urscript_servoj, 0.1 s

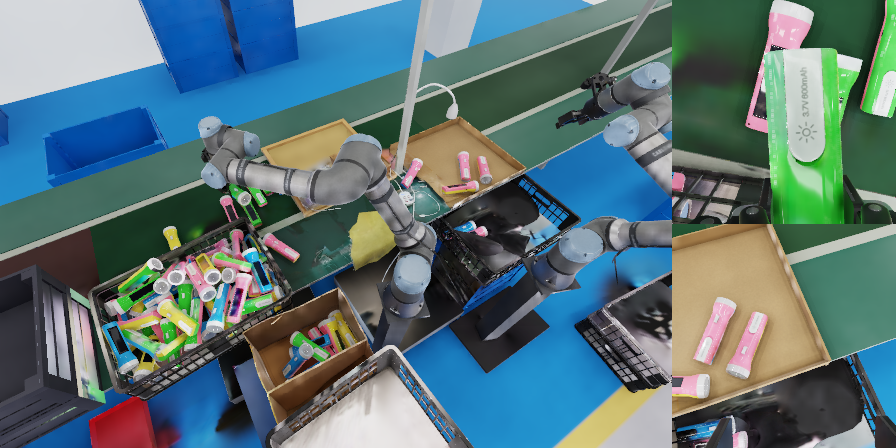R joints -72 -54 -111 -78 81 15, 378 -367 415, 47 -1 -88, 1 -100 2, 87. L joints -29 -125 -60 -84 90 25, 480 879 199, 0 -1 -100, 57 -82 0, 42. Camera -461 643 1186, 58 -11 -81, -18 -98 0
servoj([-1.2585, -0.9438, -1.9426, -1.3546, 1.4162, 0.2550]) # right
rq_move(1) # right
servoj([-0.5115, -2.1889, -1.0547, -1.4742, 1.5720, 0.4447]) # left
rq_move(133) # left

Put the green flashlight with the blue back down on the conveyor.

servoj([-0.4904, -2.2573, -1.0008, -1.4560, 1.5721, 0.4650]) # left
rq_move(249) # left
